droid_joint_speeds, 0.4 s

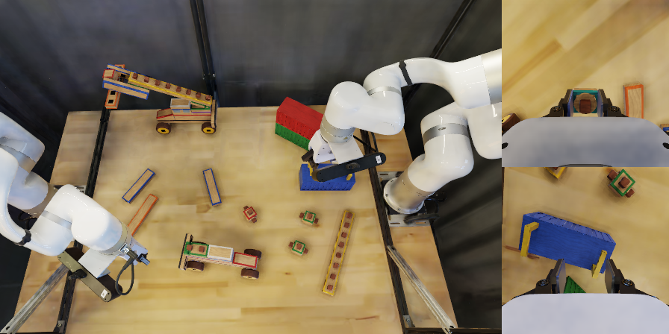R joints 172 34 -185 20 -4 54 -114, 62 -270 156, 0 0 -100, -26 97 0, 47. L joints -20 -12 -11 22 -5 34 103, -154 265 73, 1 3 -100, 63 78 3, 31. Camera -350 -63 988, 44 0 -90, -4 -100 -2

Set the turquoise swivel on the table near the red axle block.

[0.00, 0.00, 0.00, 0.00, 0.00, 0.00, 0.00, 0.46, 0.25, -0.10, 0.22, 0.42, 0.11, 0.50, -0.13, 0.78]
